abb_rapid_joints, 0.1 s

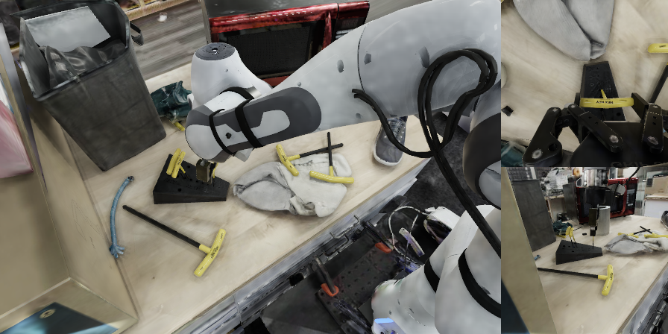R joints 23 8 -3 -124 9 134 -23, 520 215 97, -1 11 -99, -59 80 9, 79. Camera 110 383 760, 46 -31 -83, -57 -82 0
MoveAbsJ [22.9,8.2,-2.6,-124.4,9.5,134.3,-22.8], vmax, fine, tool0;
g_MoveTo 79.3;

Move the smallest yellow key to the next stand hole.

MoveAbsJ [23.9,8.6,-2.5,-123.7,5.7,133.3,-19.6], vmax, fine, tool0;
g_MoveTo 38.5;
